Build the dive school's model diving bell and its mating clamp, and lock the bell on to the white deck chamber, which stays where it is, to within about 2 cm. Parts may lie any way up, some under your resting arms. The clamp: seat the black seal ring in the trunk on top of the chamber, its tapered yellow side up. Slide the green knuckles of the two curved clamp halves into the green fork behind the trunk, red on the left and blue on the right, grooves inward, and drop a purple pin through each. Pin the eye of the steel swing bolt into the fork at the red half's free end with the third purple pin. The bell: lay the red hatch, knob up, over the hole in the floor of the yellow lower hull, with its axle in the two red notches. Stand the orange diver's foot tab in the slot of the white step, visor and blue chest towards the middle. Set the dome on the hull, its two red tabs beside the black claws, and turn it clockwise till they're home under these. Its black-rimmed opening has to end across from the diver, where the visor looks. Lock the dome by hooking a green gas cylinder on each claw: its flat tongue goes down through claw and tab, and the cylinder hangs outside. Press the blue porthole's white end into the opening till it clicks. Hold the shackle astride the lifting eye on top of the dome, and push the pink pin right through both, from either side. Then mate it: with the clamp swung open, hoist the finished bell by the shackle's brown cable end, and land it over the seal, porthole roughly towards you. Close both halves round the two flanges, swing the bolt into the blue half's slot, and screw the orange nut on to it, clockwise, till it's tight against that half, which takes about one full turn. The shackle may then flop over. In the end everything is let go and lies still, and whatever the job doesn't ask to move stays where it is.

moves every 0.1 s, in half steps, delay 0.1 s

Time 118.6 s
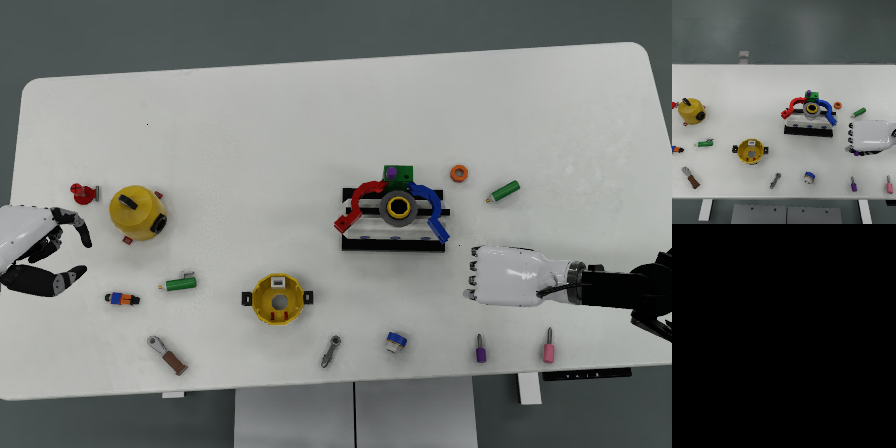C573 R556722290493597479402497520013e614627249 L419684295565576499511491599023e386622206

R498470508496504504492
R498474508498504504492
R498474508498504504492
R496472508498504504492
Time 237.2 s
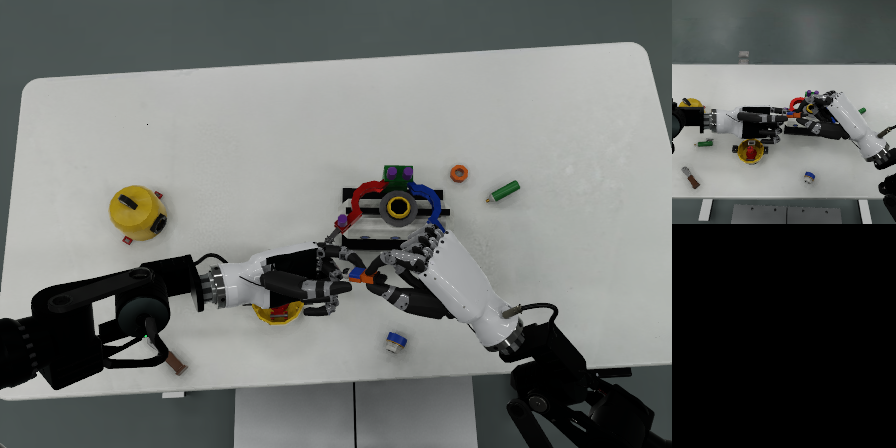C573 R508670285401500489492433574008e608680218 L505674287586450491544564563035e402639252

L502496502
L502496500
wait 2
L500498502502500498463
L500498500502500498463
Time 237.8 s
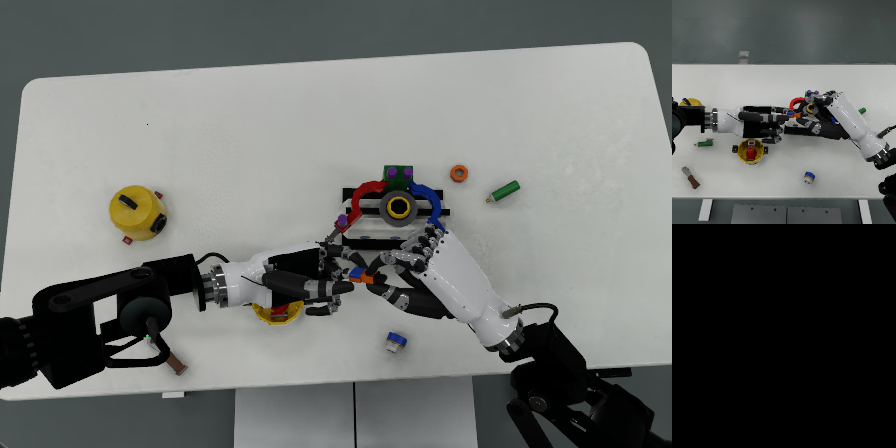C573 R508670285401500489492433574008e608680218 L505673287586450490544563564017e402639252

L500500500500500500487
L500500500500500500487
L500500500500500500487
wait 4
R500500500500500500527
R500500500500500500527
R500500500500500500517
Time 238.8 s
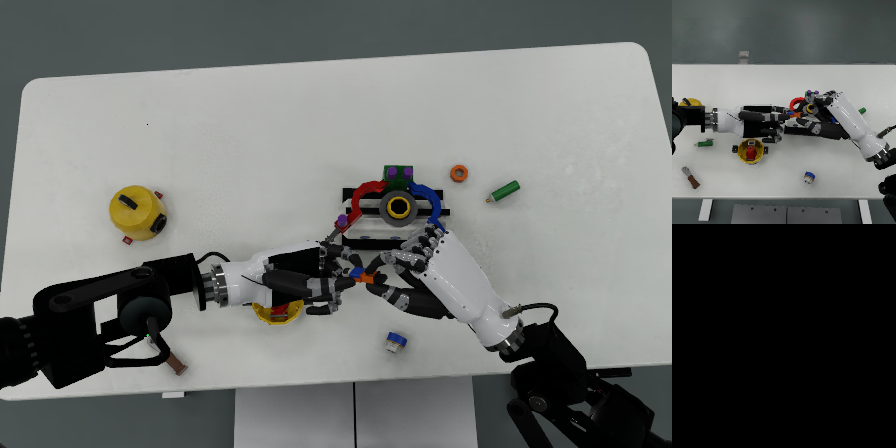C573 R508670285401500489492433574017e608680218 L505673287586450490544563564017e402639252

R500500502500500500505
hold
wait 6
R512500501
R524500501
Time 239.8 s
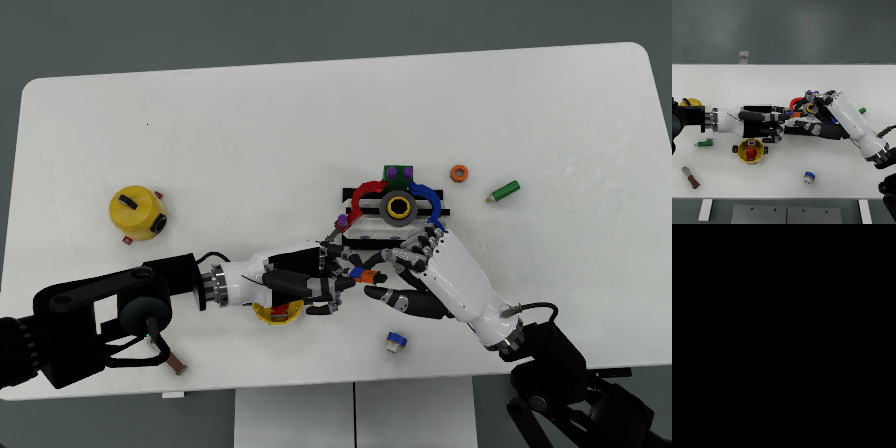C573 R508669285401500488492433573024e608680218 L505673287586450490544563564017e402639252

R532504504
R532506504
R532506504
R532504504498502498500e511492479
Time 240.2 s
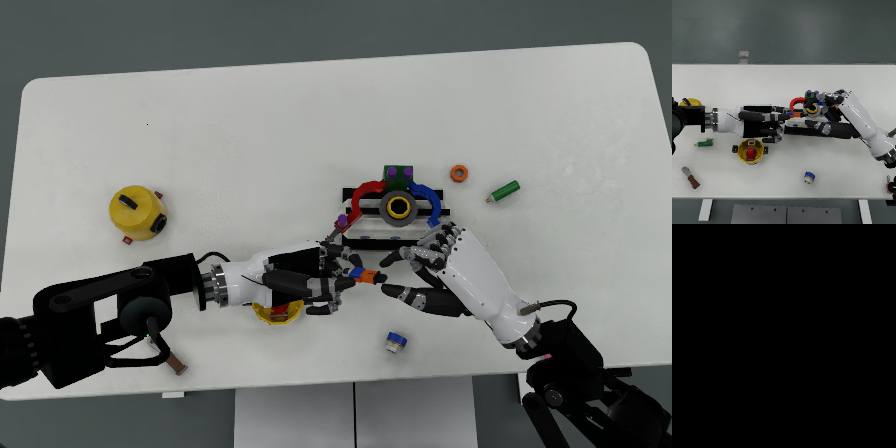C573 R514669286401500488492433573024e611678217 L505673287586450490544563564017e402639252

R532504504496504496500e511490477
R528504500494504496500
R530504502494504496500
R530504502494504496500
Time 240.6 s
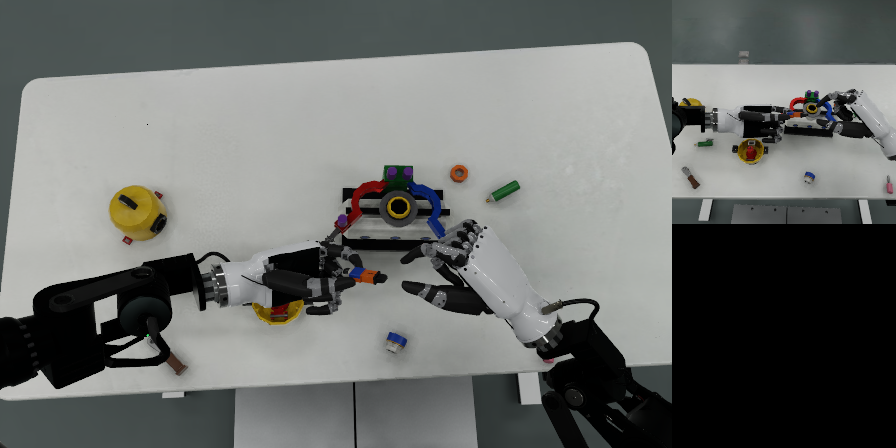C573 R520669287400502491492435575024e614675213 L505673287586450490544563564017e402639252

R530504500494502496500
R526502500496502496500
R526504502494502494500 L498504500504502502490
R528502502492504494500 L496506502506502504490
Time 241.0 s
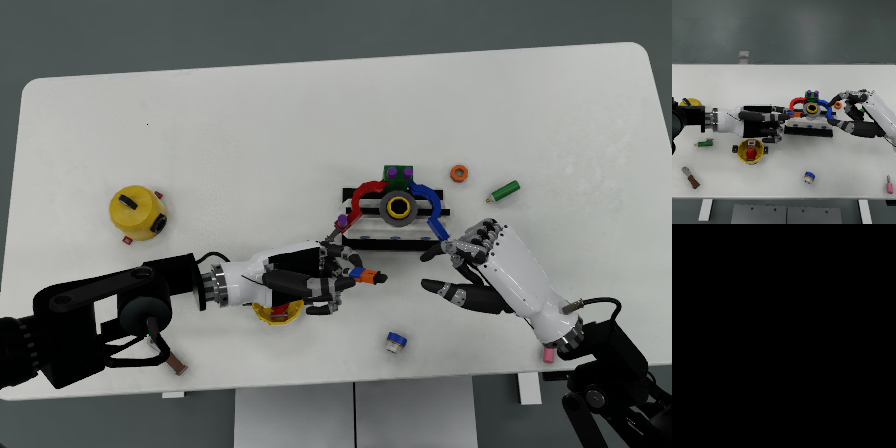C573 R525669287400503492492437577024e617671211 L505673287586450490544563564017e402639252

R530504502492506494500 L496504502508502506490
R530504502492504494500 L496504502510504507490
R530504502490504491500 L496506502510504507490
R530504502492504492500 L496506502508504506490
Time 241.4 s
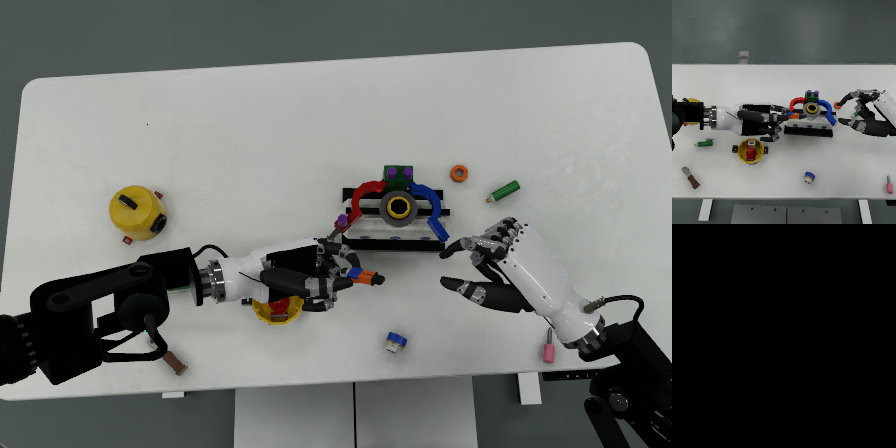C573 R531669288400507495492442581024e620666209 L505674287588455485543561567017e402638252

R530504500492504492500 L496506502508502506490
R526504500492504494500 L496504502508502504490
R524504501492504494500 L494504502508502504490
R528504502492504494500 L494506502508504504490
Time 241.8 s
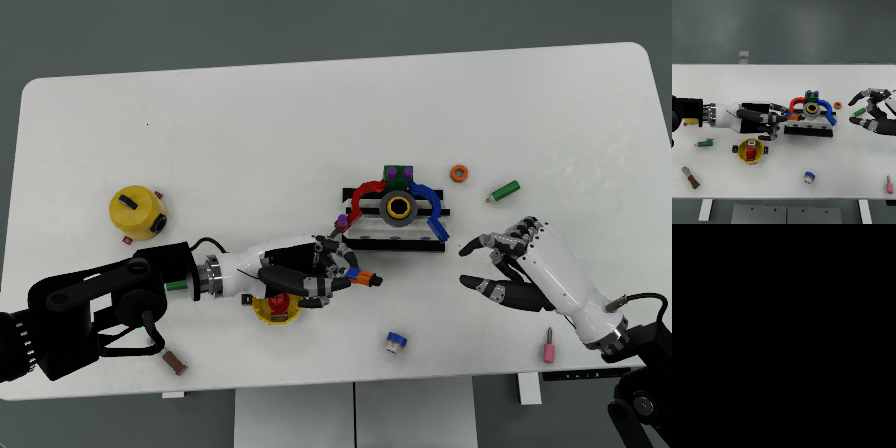C573 R537669289401511498492447584024e624659207 L504675287589459481542559570017e402638253

R530504502492506494500 L494506504508504504490
R530506500492506494500 L496506502508502506490
R530504502490504491500 L496506500508502506490
R530504502490504491500 L496506500508504506490
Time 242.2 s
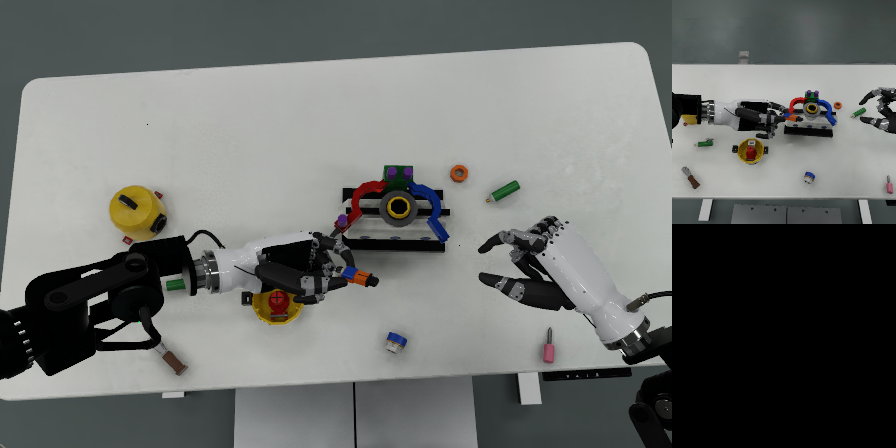C573 R543669290401515501494452587024e626652205 L503677287590464477541556572017e402637253

R530504502492504492500 L496506502508504506490
R524506499492504494500 L496504502508504504490
R524506499492504494500 L496504502508502504490
R528504500492504494500 L496504502508502504490
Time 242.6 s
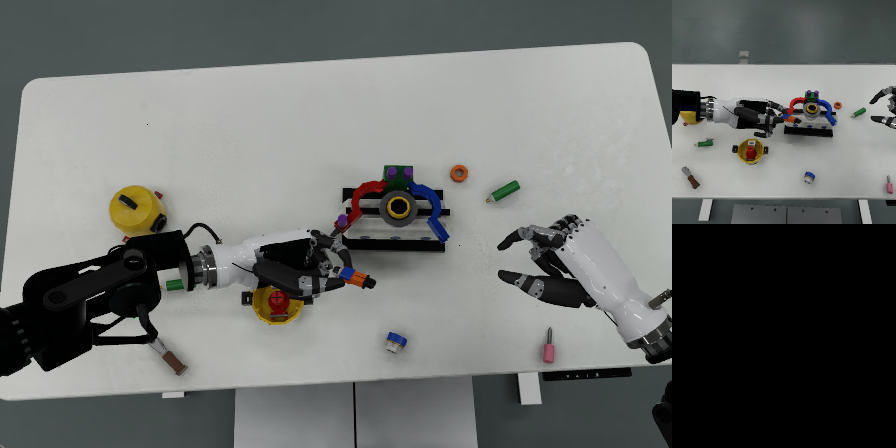C573 R548669291402519503495456590024e627645204 L502678288591469473541554574017e402636253

R530504500490504493500 L496506502508504504490
R530506500490504491500 L494506502510504507490
R530508502490504491500 L496506502510504507490
R530508502490504491500 L496504502508502504490
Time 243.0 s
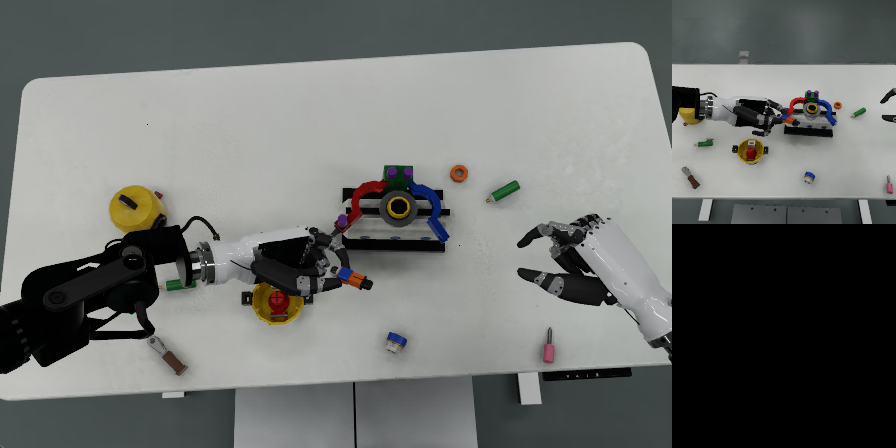C573 R554669291403523505496462592024e628637203 L501679288591474469540550576017e402636253

R530506500492504492500 L496506502508502504490
R524506499492504494500 L496504502508502504490
R526508500490504493500 L494504504508502506490
R528506502492504494500 L494506504508504506490
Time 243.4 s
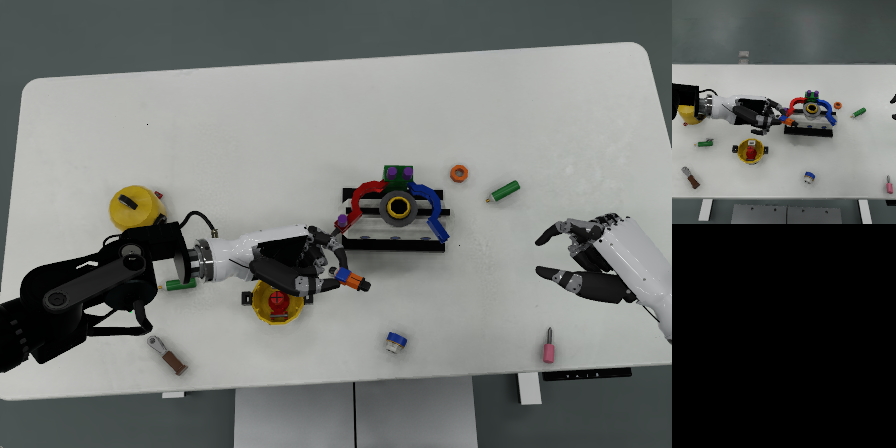C573 R559668292404526507498466594024e628626205 L501680288592479466540548578017e402635253

R530510500490504491500 L494506504508504506490
R532510500490504491500e470386558 L496506502508504504490
R530522494487504489500 L496506502510504505490
R528508502491502485500 L496506502510504505490
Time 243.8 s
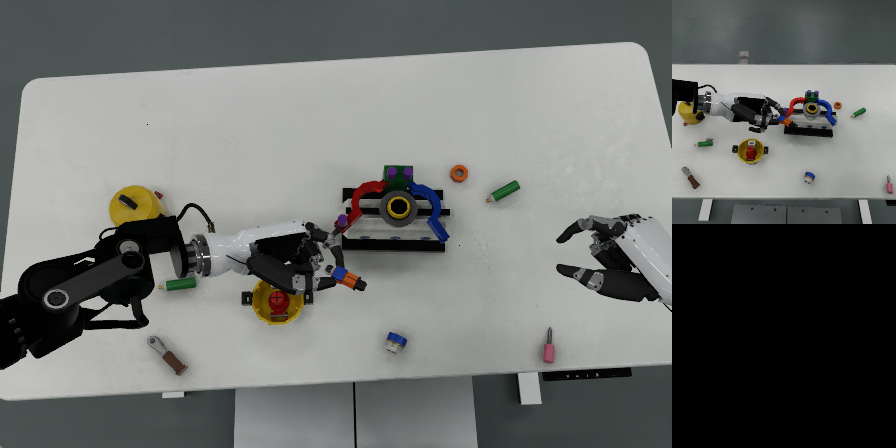C573 R566670292405530510502473596024e625613210 L499681289591485462541544580017e402634253

R524492507495500488500e484466503 L496504502508504504490
R520494505496500492500e493486490 L498504502506502504490
R517482511500502496500 L498504500508502504490
R524492507496504494500 L496506500510504505490
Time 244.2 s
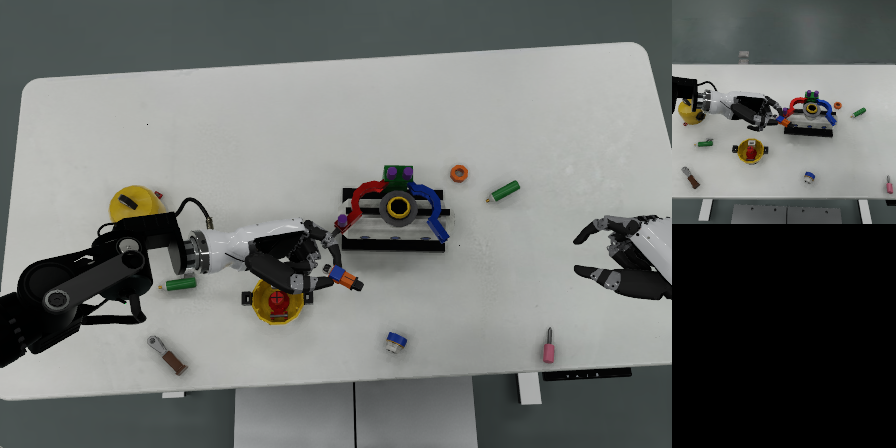C573 R571670293407535509501477597025e621605212 L499682289591489460541541581017e402634253

R528496506494502492500 L496504502508504504490
R528498504492502492500e495490488 L496504502508504504490
R530498504492504494500e499496482 L496506500510504505490
R523484511498504496500 L496504502510504505490
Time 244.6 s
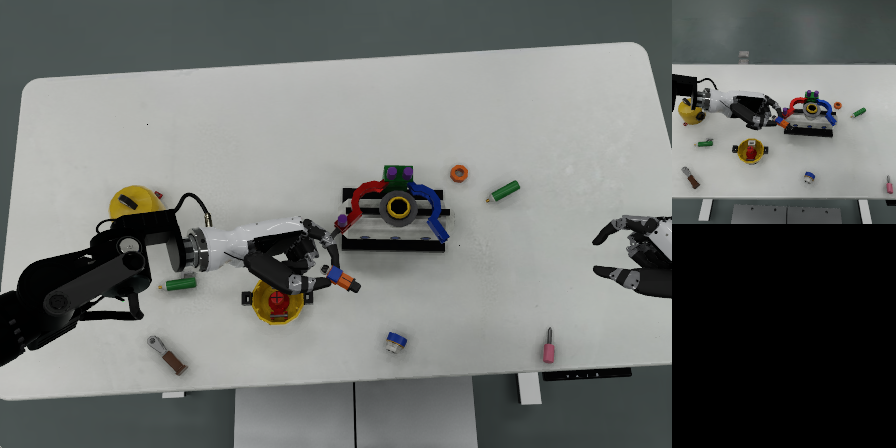C573 R577671293409540510503484599025e619601212 L498683289590495457542538583017e402634253

R525490510496504494500 L496504504508504506490
R524498503494504494500 L496504504506502504490
R526500504494504494500e501502484 L496504500508504504490
R528498504494504494500e505506480 L496506500508504504490
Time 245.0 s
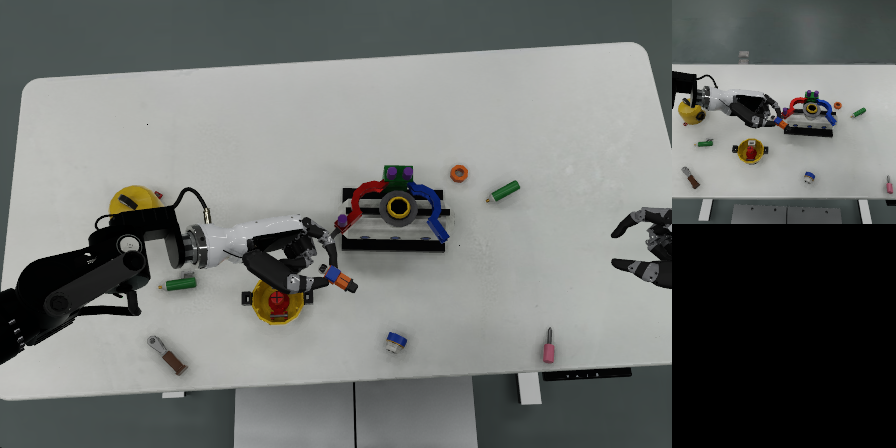C573 R582670294411543511506488599025e618599211 L497684289589500455543534584017e403633253

R523486511498504494500 L494504502508504504490
R526492508494504494500 L494506504510504505490
R530498506492504494500 L494506504510504505490
R532498506492504494500e503504490 L496506504508502504490
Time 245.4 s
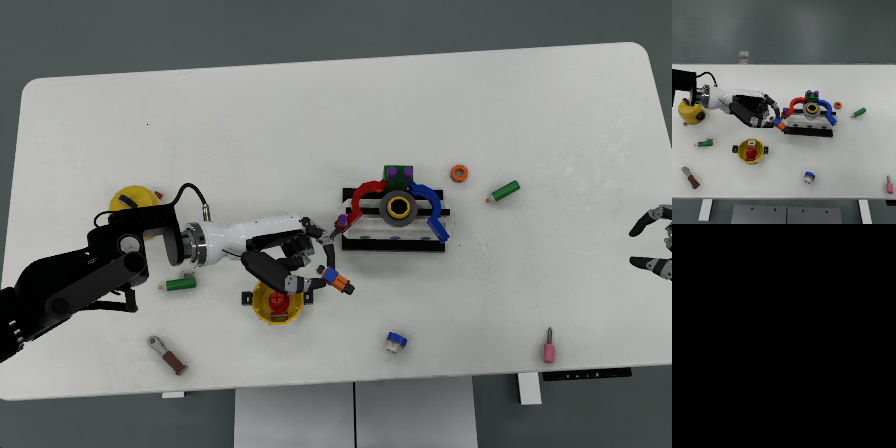C573 R587669295413547511508491599025e618599208 L496685290587506452544530584017e403633253

R532500504492504494500e505508486 L496504502508502504490
R522492507498504496500 L496504500508504504490
R524496505496504494500 L496504502508504504490
R528500504492504494500 L496506504508504504490
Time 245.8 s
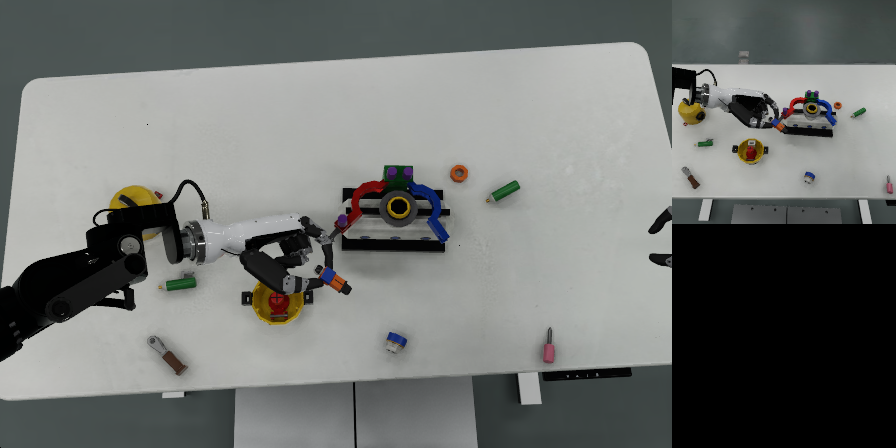C573 R593669296415551511511496599025e618600207 L496686290586511450545527585017e403632253

R532500504492506494500 L496506502508504504490
R532502504492506494500e506510492 L496506502510504505490
R532500504492504494500e509514490 L496504502510504505490
R525494510494504494500 L496504502508504504490
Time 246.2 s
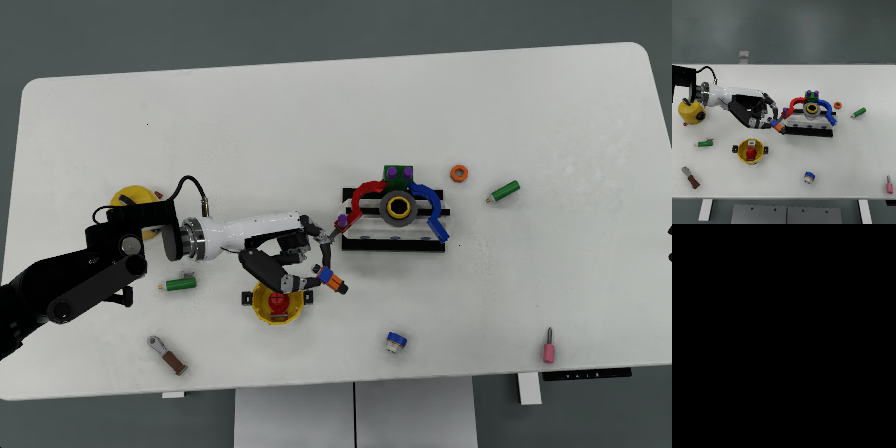C573 R600669296418556511514502599025e619600207 L495688290584518449547523585017e403632253

R528498506494506494500 L496506502508504502490
R526500502494504496500 L496506502508504502490
R516502501 L492512502517510509490
R506502500 L486518503527514514490
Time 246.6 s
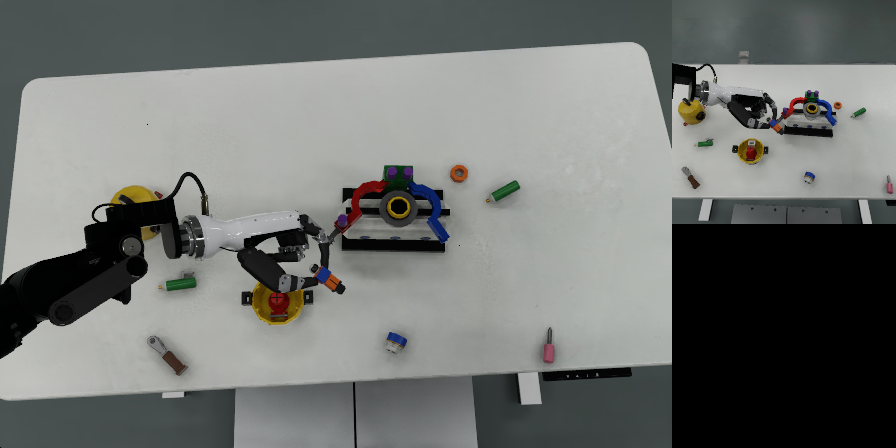C573 R604669297420558511517504598025e619601206 L494689291582523447550518585017e403632253

L486518507531516514490
L484520507531518514490
L486520507531520514490
L486518507529520514490
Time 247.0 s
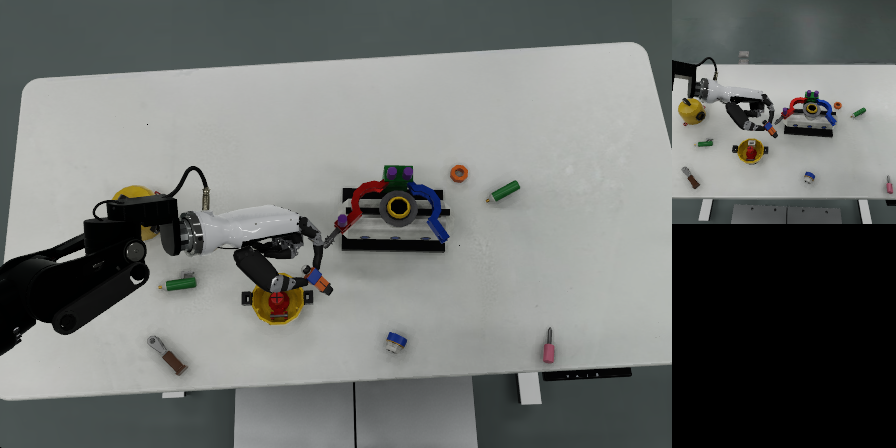C573 R604669297420558511517505598025e619602206 L490693292570546445561504579017e403630254

L486518505529520514490
Re504508494 L486518507529520514490
Re504508494 L486518505529522514490
R494494506 L486520505529522514490e502504502
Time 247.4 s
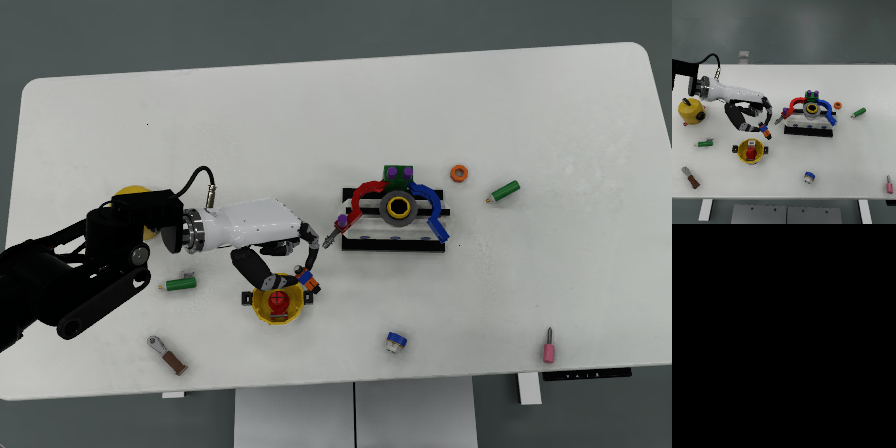C573 R604669297420559511517505598025e620602206 L487697293555564447572494569017e404630254

L488520505527524512490e502506502
L488520505525524512490
L486520505527524514490
L486518505527524514490
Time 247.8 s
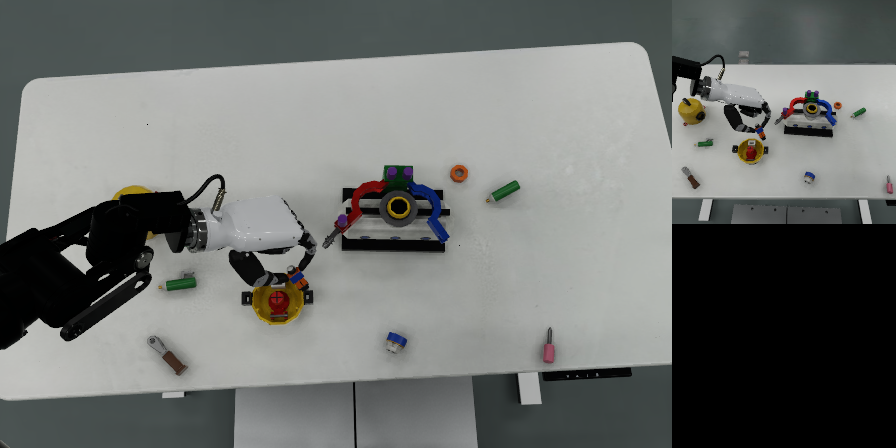C573 R604669297420559511517505598025e620602206 L484702294540579454584489553017e405630255

L488518503525526514490
L488520503525528514490
L486518505523528513490
L486518505521526515490
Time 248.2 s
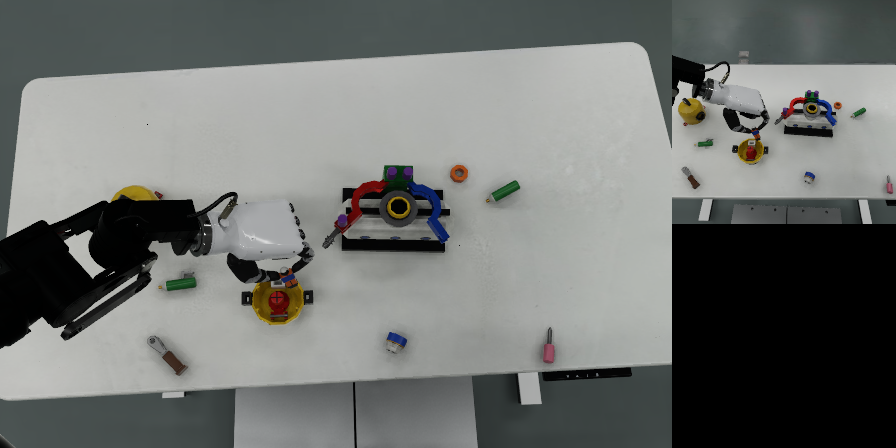C573 R604669297420559511517505598025e620602206 L481705295525589462593489536017e406629256

L494510506513514509490
L494508504514514507490
L490514503515520511490
L492512502513518511490
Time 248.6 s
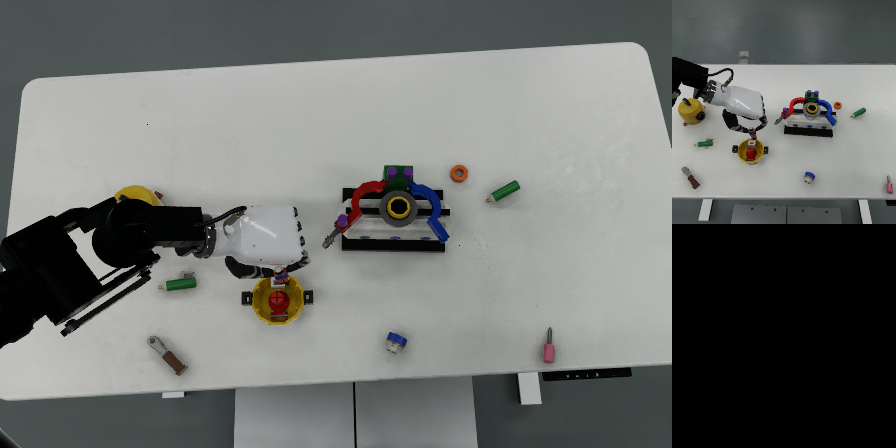C573 R604669297420559511517505598025e620603206 L479709296512595471598494520017e408628257

L494512504511514509490
L494512502510512507490
L496512502508512506490
L496512502508510506490
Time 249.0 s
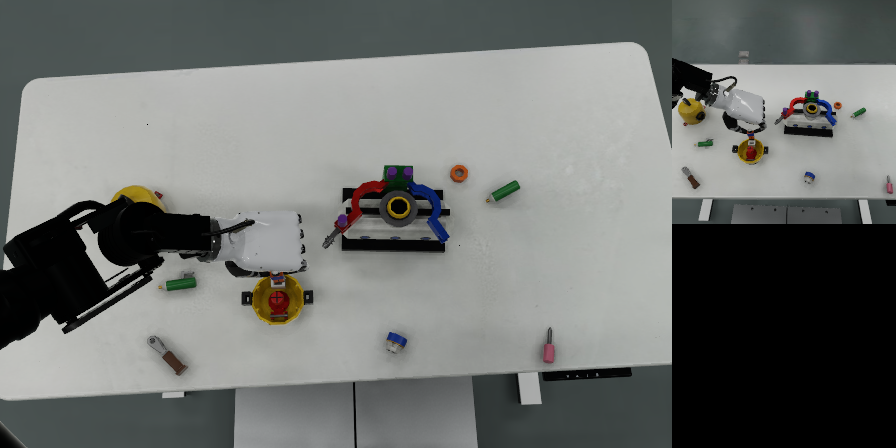C573 R604669297420559511517505598025e620603206 L477711296505597477599497511017e409627258

L496510502508510504490
L496508500506508504490
L498508500e512490507
L500508500e512490507
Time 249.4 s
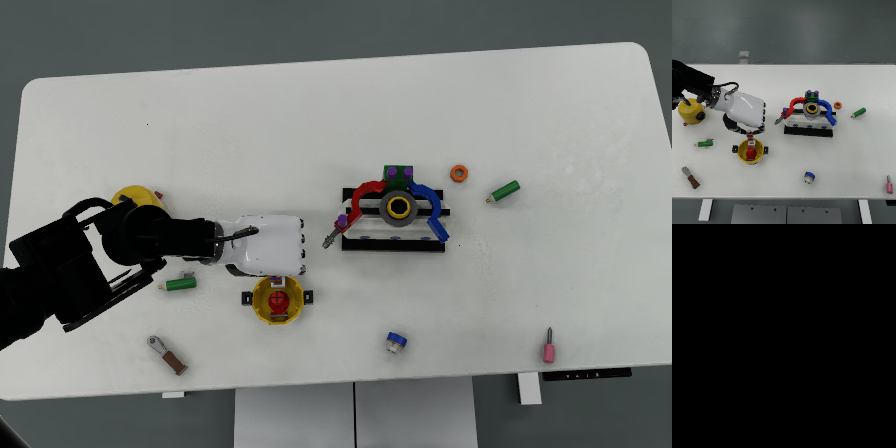C573 R604669297420559511517505598025e620603206 L477713296501598481600500506017e410627259

L500506502
L500506502
L500508502
L498510500500502502490
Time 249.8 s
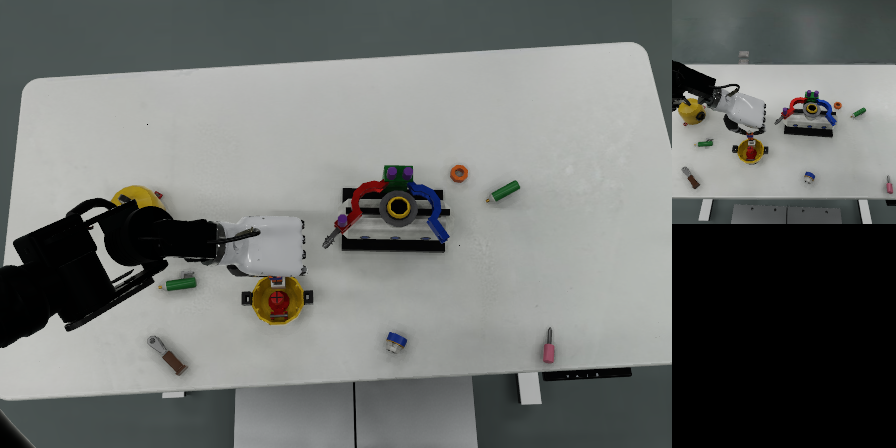C573 R604669297420559511517505598025e620603206 L477714297501598482600500505017e412626260

L498510500
L498508498
L498510498
L498510498
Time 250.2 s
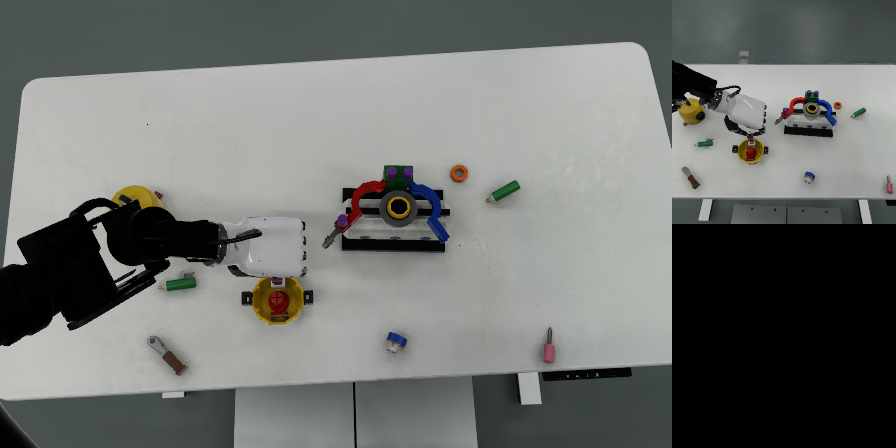C573 R604669297420559511517505598025e620603206 L477715297500598482600501504017e412627260

L498510500502500500490e510492505
L498510500e510492505
L500504500
hold
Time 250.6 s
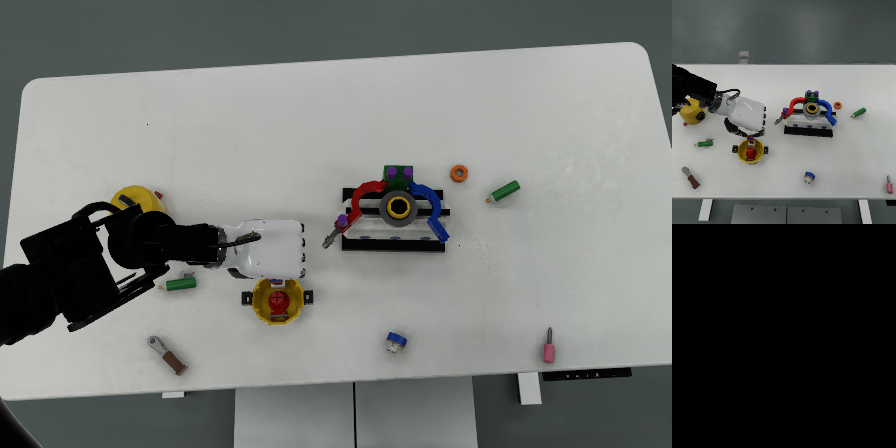C573 R604669297420559511517505598025e620603206 L476717297500598483600501504017e413626261

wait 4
L500500502502502498490
L500500504504500496490
L496502504
L496502498
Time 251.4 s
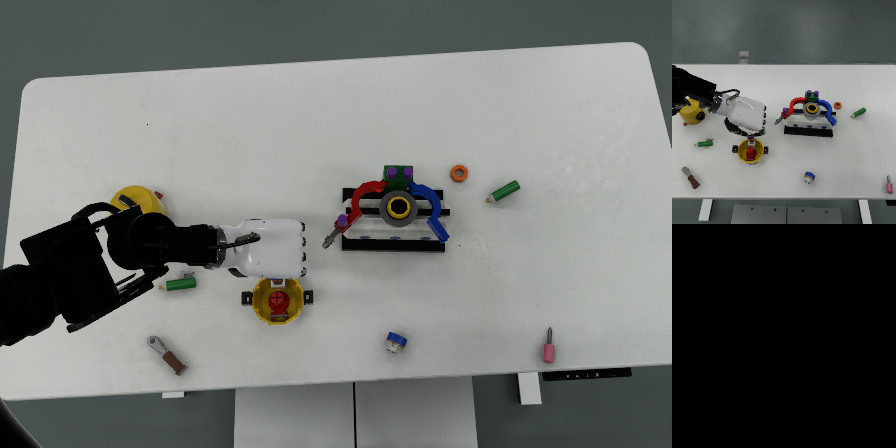C573 R604669297420559511517505598025e620603206 L477717297501599484600500504017e413626261

L498502498
hold
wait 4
L500502500500502502490
L500504500498502502490
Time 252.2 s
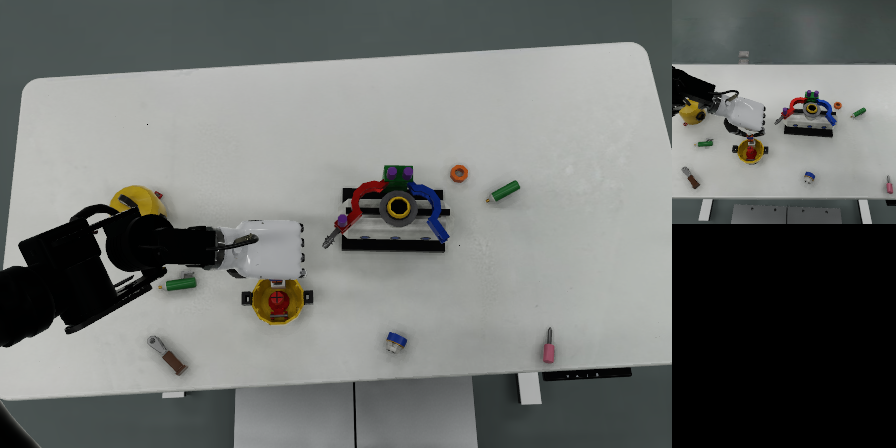C573 R604669297420559511517505598025e620603206 L476717297501599485600500504017e413627261

L500510498
L500514500
L502514498
L502514498
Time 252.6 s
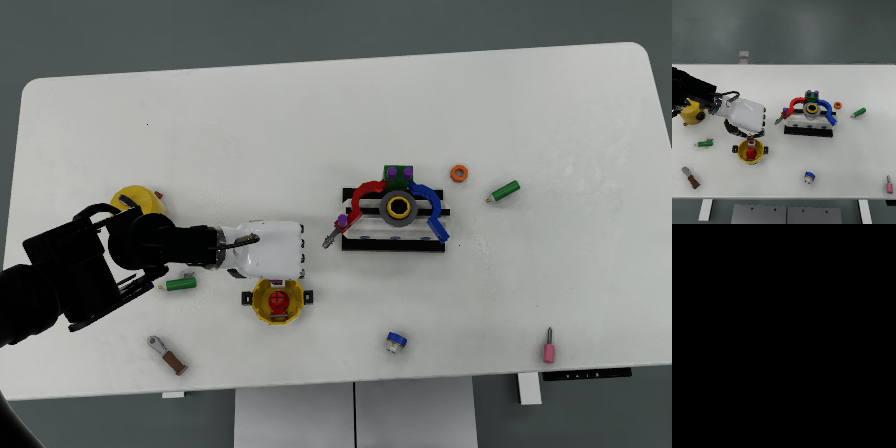C573 R604669297420559511517505598025e620603206 L476719297501599484600500504017e413628261

L500510498
L500504500
hold
hold
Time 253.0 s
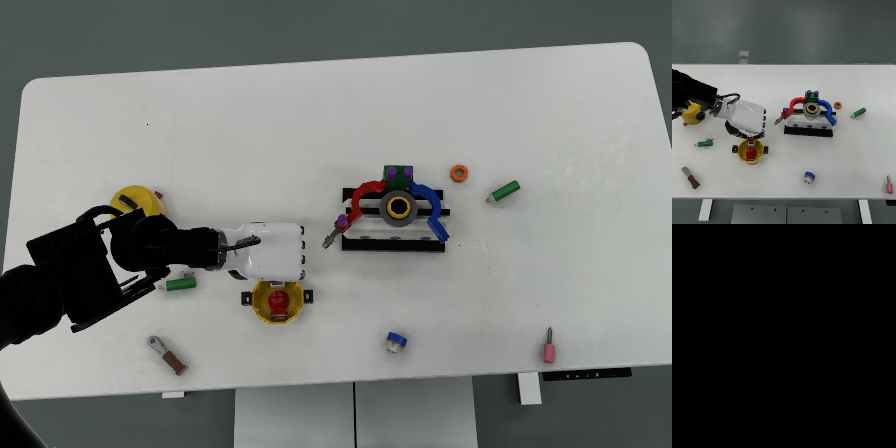C573 R604669297420559511517505598025e620603206 L476720297500599484600500504017e414629261

hold
L502500498500500500520
L500500500500500500520
L500500500500500500516
L500500500500500500505
hold
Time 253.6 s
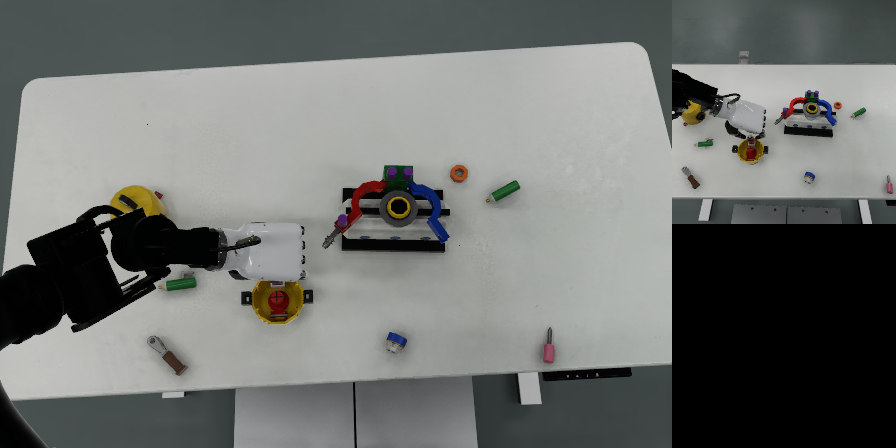C573 R604669297420559511517505598025e620603206 L476720297500599484600500503028e414628261

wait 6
L500476504
L500454508
L481434523502490500500
L460428530502480500500
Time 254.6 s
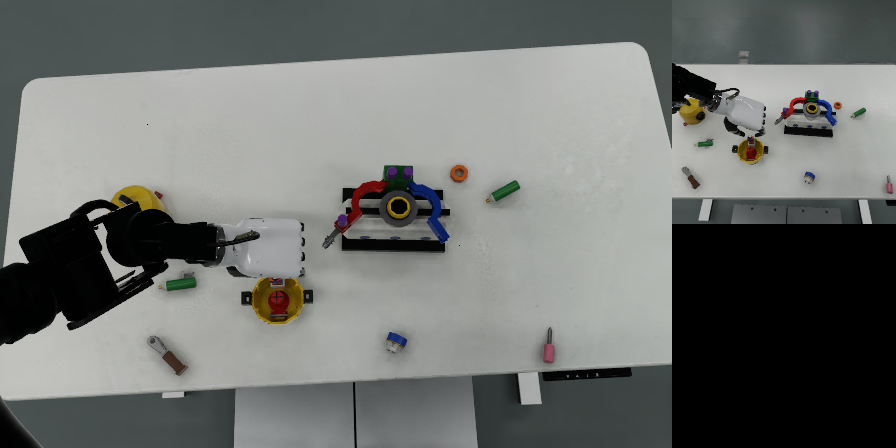C573 R604669297420559511517505598025e620603206 L476715297500598483600500504028e413626260

L446440533502474500500
L442454533502472498500
L450466527500474500500
L446478527500472500500
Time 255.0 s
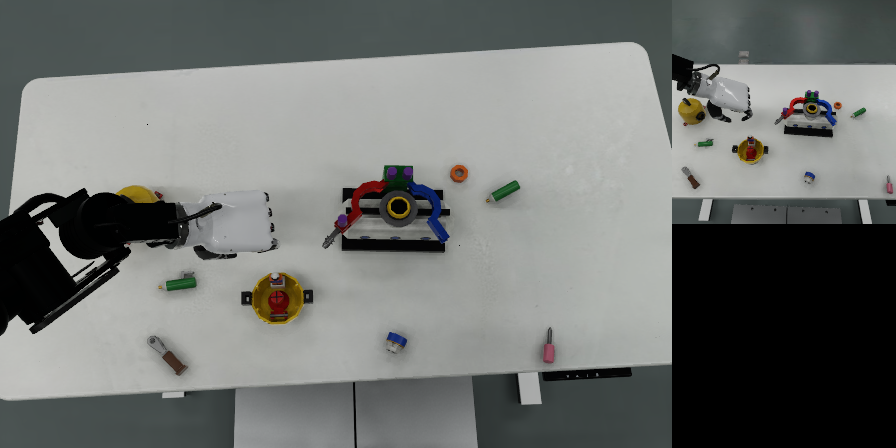C573 R604669297420559511517505598025e620603206 L465704304504598483597501524028e406620253

L438484530502470500500
L449490523500476500500
L448492525500476500500
L440496530500470500500
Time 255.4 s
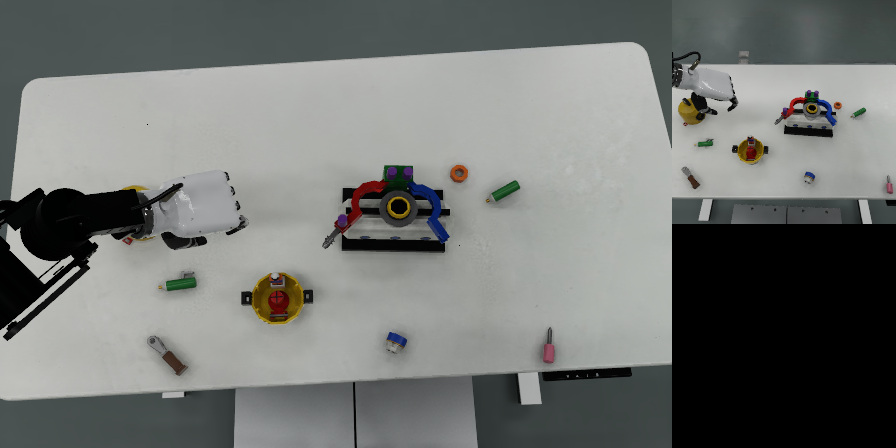C573 R604669297420559511517505598025e620603206 L456702308506598484592500539028e402619250

L448498525502476500500
L449500523500476500500
L440500526500470500500e493496490
L449502523500476500500
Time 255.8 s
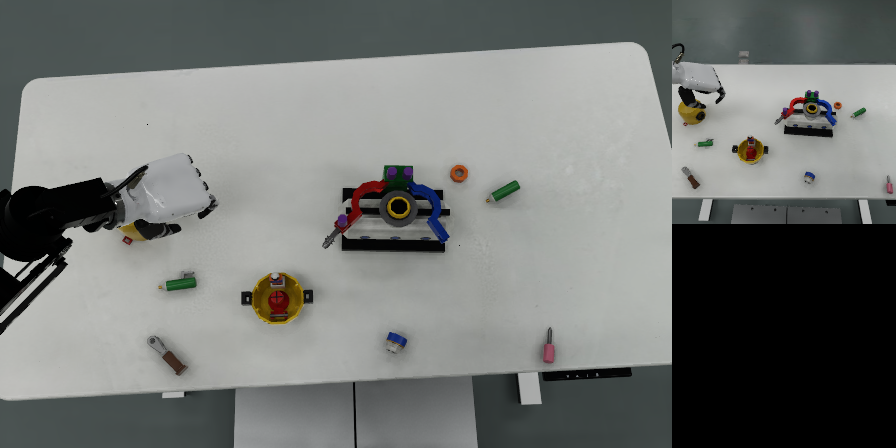C573 R604669297420559511517505598025e620603206 L445702313509599486583500555028e400619247

L452498525500478500500
L442498531500472500500
L449502521500476500500
L451508519500476500500
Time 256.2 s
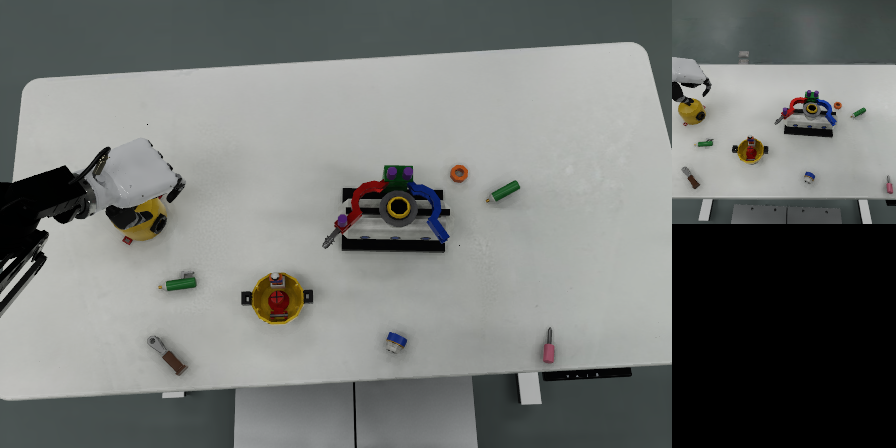C573 R604669297420559511517505598025e620603206 L435702318512599488572500569028e399619246

L449512523500474500500
L449512521500476500500
L471508510498488500500
L479510509500490500500
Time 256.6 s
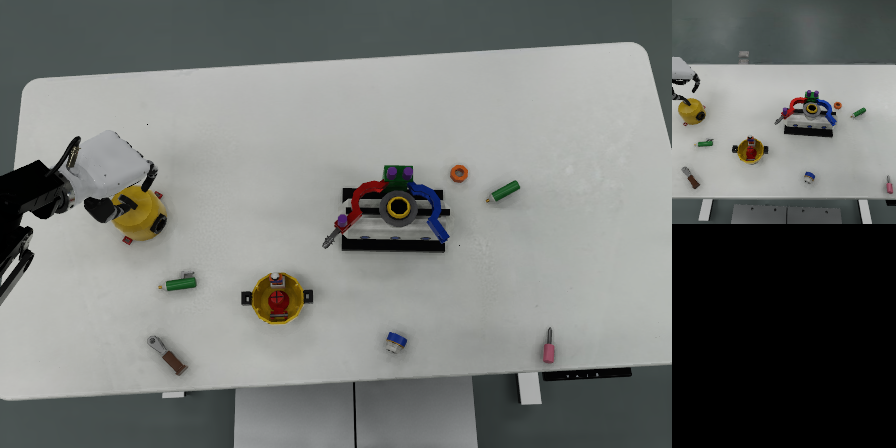C573 R604669297420559511517505598025e620603206 L425704323514598489560500580028e399621246

L481514511500490500500
L479514509500490500500
L483510509500490500500
L486508507500492500500
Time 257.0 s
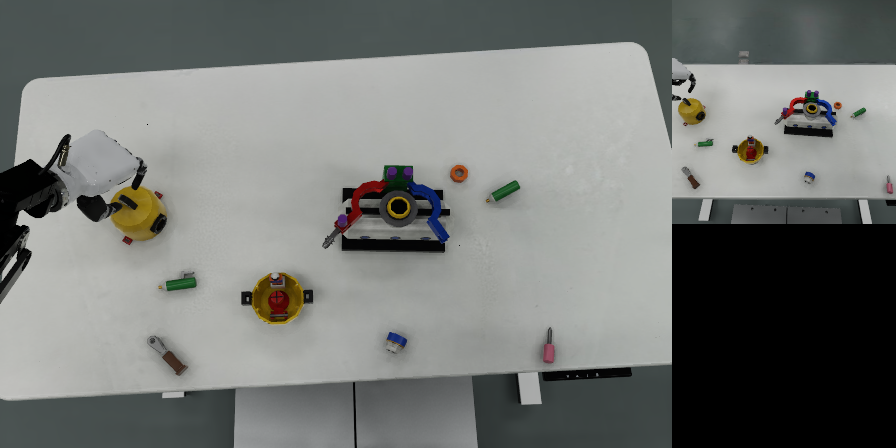C573 R604669297420559511517505598025e620603206 L421706324514599490555500584028e399622247

L488508507500494500500
L490508507500494498500
L490508507500494498500
L490508505500494500500
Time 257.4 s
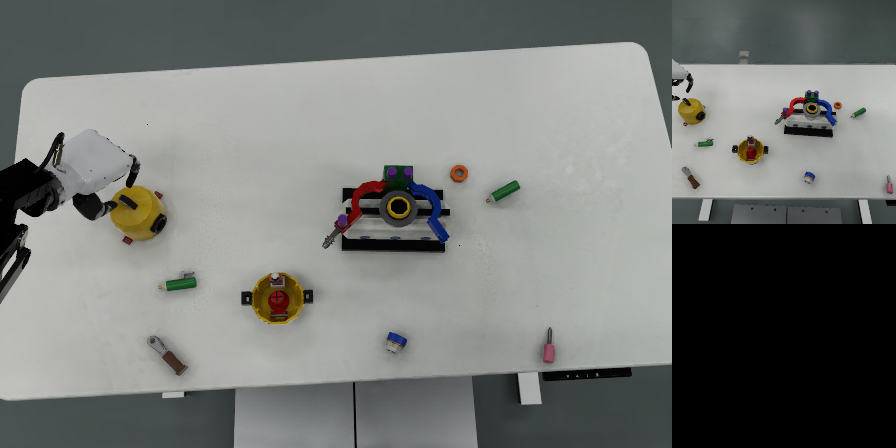C573 R604669297420559511517505598025e620603206 L419708325515598491551500586028e399623247

L494504504
hold
hold
hold
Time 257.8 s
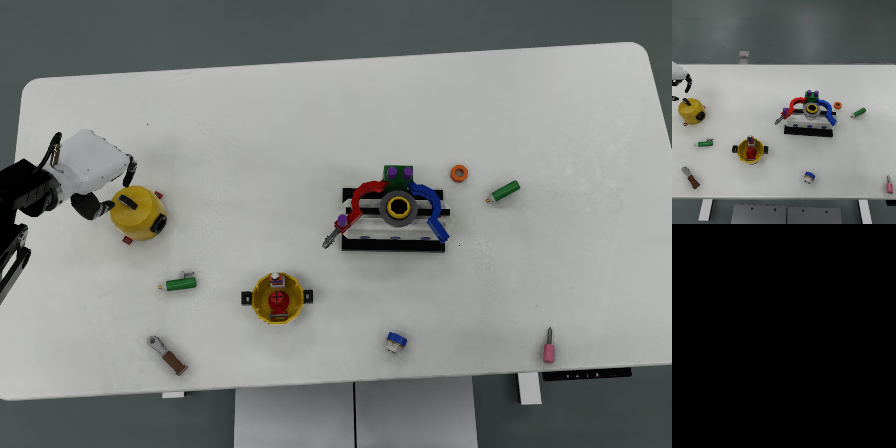C573 R604669297420559511517505598025e620603206 L418709326515598491549501587028e399624248

hold
L500512502
L498524502500498500500
L498528500
L498522500
L500518500500498500500
